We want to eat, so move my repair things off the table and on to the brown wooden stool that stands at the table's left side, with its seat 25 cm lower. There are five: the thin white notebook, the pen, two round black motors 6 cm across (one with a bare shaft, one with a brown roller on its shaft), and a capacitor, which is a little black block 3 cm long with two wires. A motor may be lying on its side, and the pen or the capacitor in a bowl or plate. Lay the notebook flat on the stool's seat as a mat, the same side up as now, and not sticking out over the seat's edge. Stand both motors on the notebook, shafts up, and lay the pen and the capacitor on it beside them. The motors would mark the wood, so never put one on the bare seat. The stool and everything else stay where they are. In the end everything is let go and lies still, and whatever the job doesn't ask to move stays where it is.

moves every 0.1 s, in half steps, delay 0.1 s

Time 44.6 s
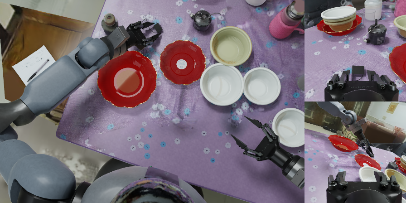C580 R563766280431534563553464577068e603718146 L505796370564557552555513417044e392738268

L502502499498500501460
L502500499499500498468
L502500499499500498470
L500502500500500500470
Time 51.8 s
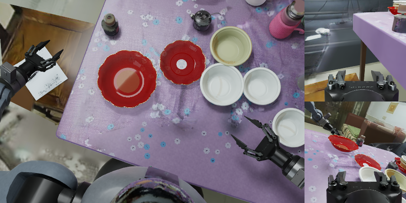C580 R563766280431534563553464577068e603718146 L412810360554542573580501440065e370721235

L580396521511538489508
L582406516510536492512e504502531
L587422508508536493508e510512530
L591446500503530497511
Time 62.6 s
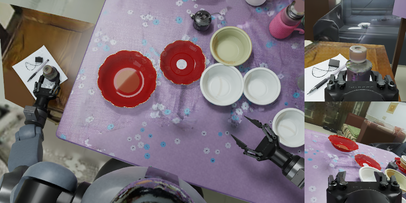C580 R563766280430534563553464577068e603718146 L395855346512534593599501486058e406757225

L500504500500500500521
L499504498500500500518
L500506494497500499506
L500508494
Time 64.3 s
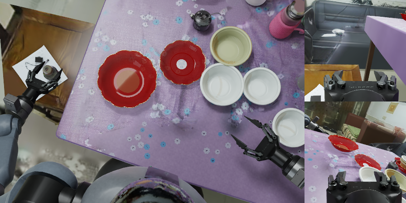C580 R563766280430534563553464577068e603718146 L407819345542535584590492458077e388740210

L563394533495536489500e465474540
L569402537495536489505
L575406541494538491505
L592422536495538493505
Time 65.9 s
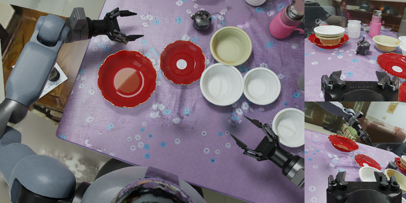C580 R563766280430534563553464577068e603718146 L497782368589541521525497403087e399742268

L624506523504522509500e595512580
L617504524501520508500
L607504525501518508500
L574510517500512506500
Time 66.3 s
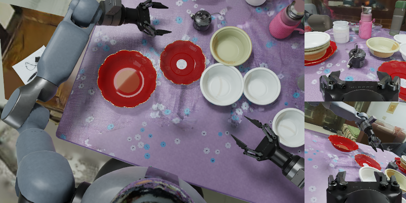C580 R563766280430534563553464577068e603718146 L522782372589546509509501400089e415743283

L545508510500508504500
L513512506
L505506502
L499510498
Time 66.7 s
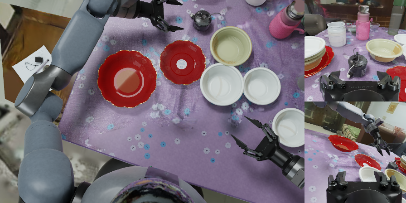C580 R563766280430534563553464577068e603718146 L528782374588547506505502400089e422741289

L498510496
L499506498
L499504498
hold
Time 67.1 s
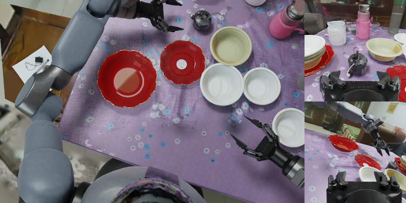C580 R563766280430534563553464577068e603718146 L527783374588547506506501400089e423741290

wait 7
L514508503500506500500
L529516508500514500500
L546524512500520500500
L547532515500520500500
L549536510498512501500
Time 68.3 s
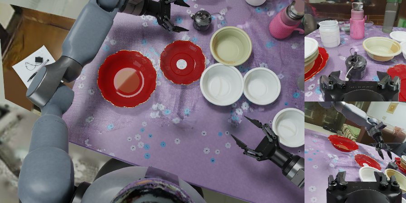C580 R563766280430534563553464577068e603718146 L535786374588547495494502400089e432738296

L548538506
L536530503
L526518500
L514510503
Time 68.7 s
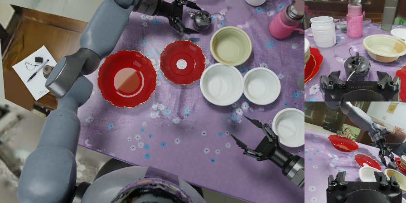C580 R563766280430534563553464577068e603718146 L544793374588547492490501400089e445734301

L512506502
L505502502500500500460
L502498504502500499460
L499498503502500499460
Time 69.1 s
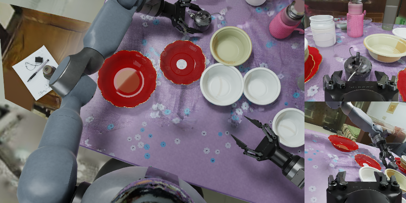C580 R563766280430534563553464577068e603718146 L546794374588547492490501400069e447734301

L499498503500500500460
L499498503500500500460e499492507
L498498501500500500460
L498500501500500500460
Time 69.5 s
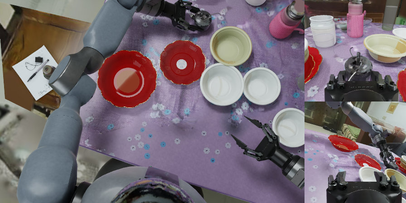C580 R563766280430534563553464577068e603718146 L546794374588547492490501400058e446734301

L497482503
L497466503
L500428504
L506396504
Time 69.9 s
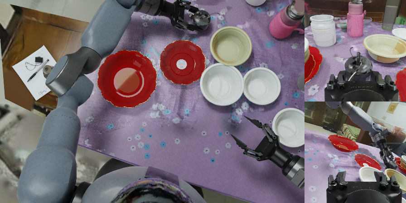C580 R563766280430534563553464577068e603718146 L545792374587549492491499400058e444734301

L510400504504502494490
L510426503504502494490
L505460502
L502476506
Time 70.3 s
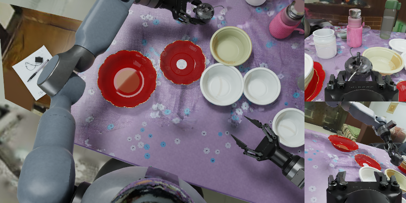C580 R563766280430534563553464577068e603718146 L546778374587548491490500401058e439733301

L502484504
L502484504
L502484506
L502486506
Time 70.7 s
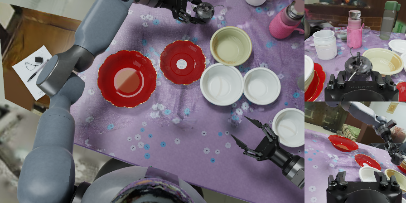C580 R563766280430534563553464577068e603718146 L546778374587548491490500401058e439733301

L502486506
L502484506
L502484506
L502488504
L501492502
L501496502
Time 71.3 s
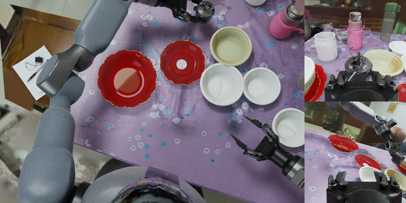C580 R563766280430534563553464577068e603718146 L546776374588547492490501400058e438733301

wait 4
L486498497499498498490
L469500493497494497490
L426506489491486495490
L397506481490480491490
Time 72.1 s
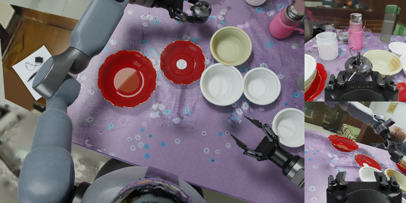C580 R563766280430534563553464577068e603718146 L541775374589545494493499400058e433735298

L376508477488478492490
L376504471487478490490
L377502472487476488490
L372506472487476490490
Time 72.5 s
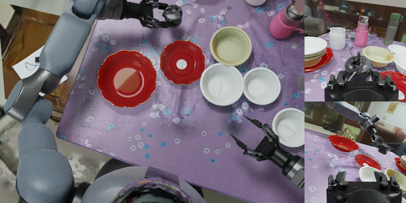C580 R563766280430534563553464577068e603718146 L517776370592538505510490401058e413741284

L374508471487478490490
L374506471487478490490
L372508472485476491490e442504409
L370508473485476491490e448502409
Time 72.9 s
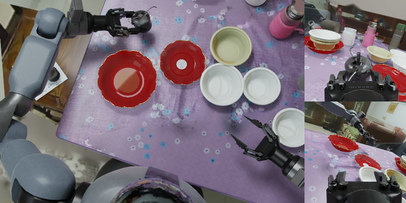C580 R563766280430534563553464577068e603718146 L491776366593532518525479406058e396742267

L372508472487476488490
L368512472485476491490
L369520471485476491490
L371526468485474489490
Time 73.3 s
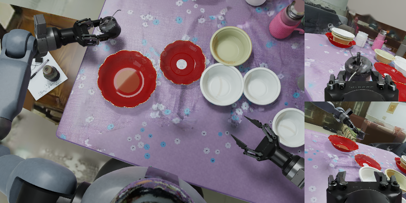C580 R563766280430534563553464577068e603718146 L461777361591525533541466415058e386741248

L372538466486472493490
L374546465488472498490
L380554465492468507490e494498412
L381562462495464515490e502500404
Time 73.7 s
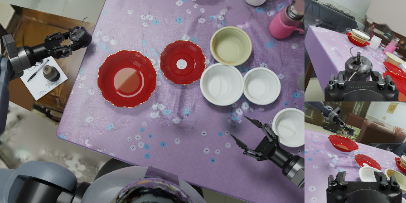C580 R563766280430534563553464577068e603718146 L439784356584526548554459427058e382739234

L391566456499464518490
L397568458500466522490
L402576456500466522490
L402578456499466520490
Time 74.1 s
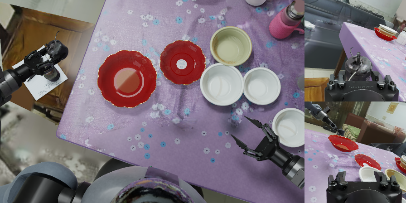C580 R563766280430534563553464577068e603718146 L416798349564536568577468445058e385739216

L406582454499464520490
L405582457500464522490
L407584456499466520490
L403584457499466520490
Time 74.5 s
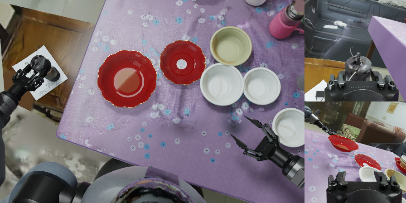C580 R563766280430534563553464577068e603718146 L396815341538543582592480467058e392742203

L420590463498466520490e554534478
L441594472499468520490e561542490
L471600488502470516490
L487614494500472515490
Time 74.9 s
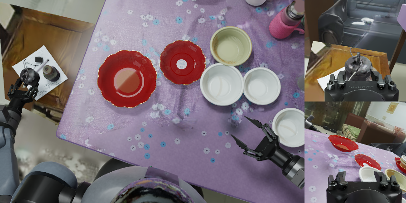C580 R563766280430534563553464577068e603718146 L380833336511546588599494491058e402748200

L504604494497482510490
L503580497498490505490
L495550498500496504490
L500538496
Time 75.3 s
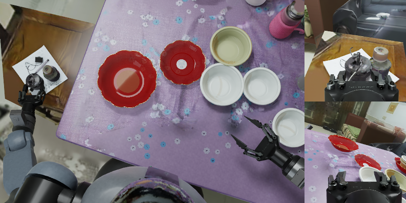C580 R563766280430534563553464577068e603718146 L380851335497546589600500503058e411756207

L500526496
L501518497
L500508500
hold
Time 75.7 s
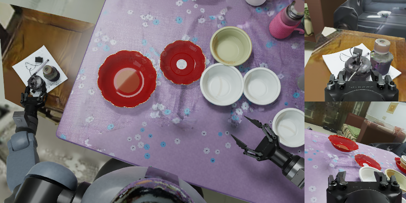C580 R563766280430534563553464577068e603718146 L380856335496547588600500504058e412757210

hold
hold
hold
hold
hold
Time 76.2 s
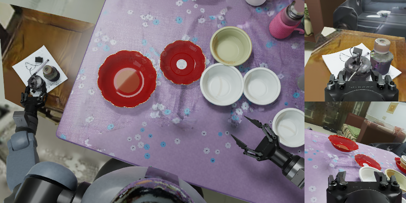C580 R563766280430534563553464577068e603718146 L380856335497547588600501503058e412757210

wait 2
L499502498
L500502500500498500520
L500502500500498500520
L502502499500498500518
L502506495497500499506
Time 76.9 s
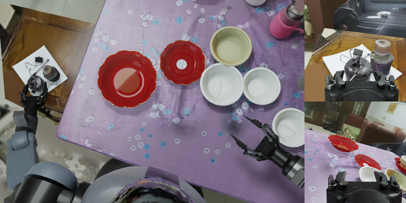C580 R563766280430534563553464577068e603718146 L379855336496546589600502504074e411757210

L504508494
L501508493
L501508493
L501508493
L503500481
L505492470
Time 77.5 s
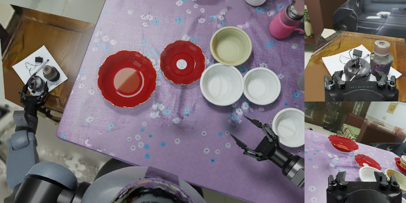C580 R563766280430534563553464577068e603718146 L380854336497546589600502503077e411757209

L502470456
L499450451
L485430463
L476422477
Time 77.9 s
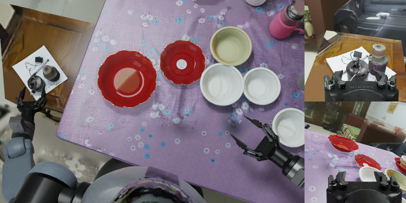C580 R563766280430534563553464577068e603718146 L379847328496547588600501503077e410752199

L466414496
L462416507e465462471
L471440509e470472484
L480466504
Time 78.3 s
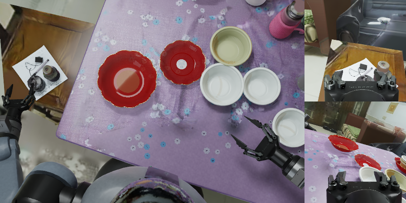C580 R563766280430534563553464577068e603718146 L372830328497546589600501503077e405746191

L491492495
L495500493
L500508494
L500508494
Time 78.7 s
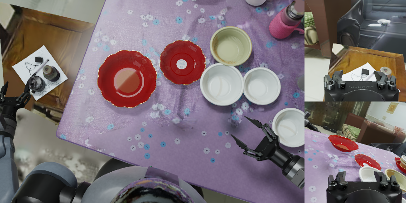C580 R563766280430534563553464577068e603718146 L371826329497546589600502503077e403744191

L500508494
L500508494
L500508494
L500508494
L500506494
L498506496
L498504496
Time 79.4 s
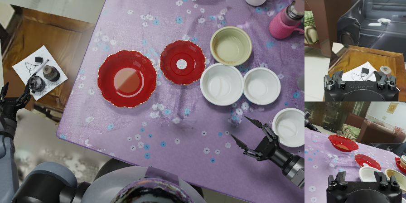C580 R563766280430534563553464577068e603718146 L371827328497547588600501503077e403744190

hold
hold
hold
hold
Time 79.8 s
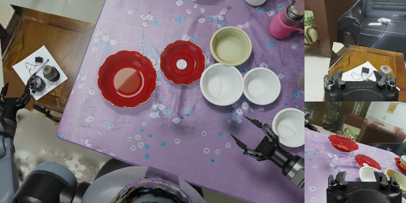C580 R563766280430534563553464577068e603718146 L371827328496547588600501503077e403744190

hold
hold
hold
hold
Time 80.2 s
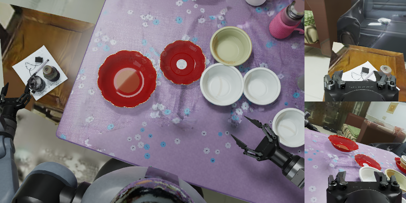C580 R563766280430534563553464577068e603718146 L371827328497547588600501503077e403744190

hold
hold
hold
hold
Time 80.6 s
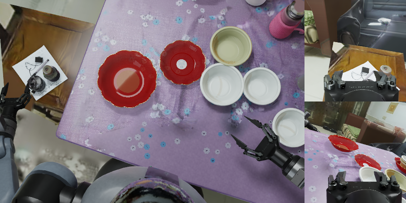C580 R563766280430534563553464577068e603718146 L371827328496547588600501503077e403744190

done
